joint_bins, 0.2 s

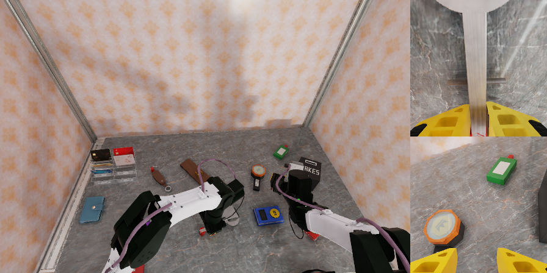R joints 2 79 27 23 8 17, 376 -313 104, 86 -11 -50, -23 -96 -18, 32. L joints -52 128 98 -67 -2 14, 230 -18 27, -5 12 -99, -94 -35 0, 12. Camera -49 8 800, 69 -3 -72, -6 -100 -1

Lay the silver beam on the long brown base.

133 122 152 78 111 141 80 128 124 131 123 128 128 18
